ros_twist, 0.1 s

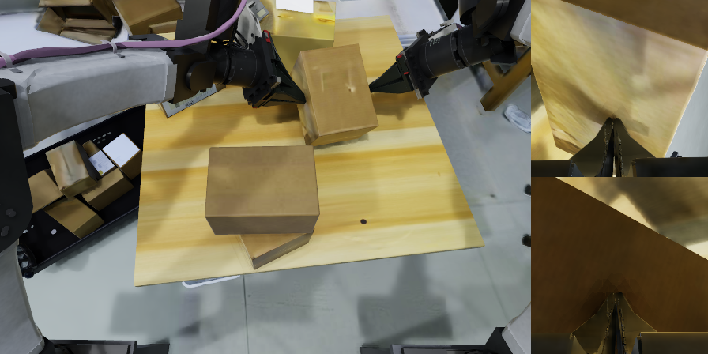R 451 -181 108, 25 63 -74, -59 -50 -63, 0. L 426 -54 116, 32 -81 -49, -12 -55 83, 0. Camera 57 -1 548, 44 1 -90, 1 -100 0

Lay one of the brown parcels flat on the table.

right_twist: {linear: {x: 0.005, y: -0.007, z: -0.037}, angular: {x: -0.32, y: 0.60, z: -0.30}}
right_gripper: {position: 0.000}
left_twist: {linear: {x: 0.011, y: -0.019, z: -0.052}, angular: {x: -0.30, y: 0.55, z: 0.04}}
left_gripper: {position: 0.000}
